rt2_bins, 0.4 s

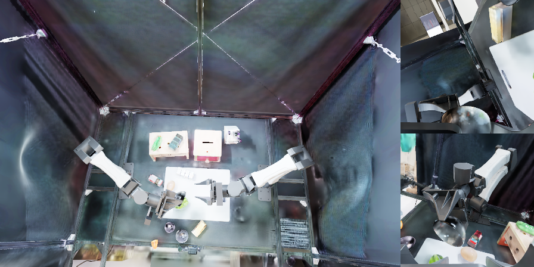R -82 -14 198, -1 99 -12, 96 4 28, 55. L -118 66 179, -23 -95 -23, 45 10 -89, 70. Camera -277 -31 1345, 39 1 -92, 2 -100 0

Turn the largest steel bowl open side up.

0 130 134 131 132 126 127 61 135 116 138 112 141 140 49
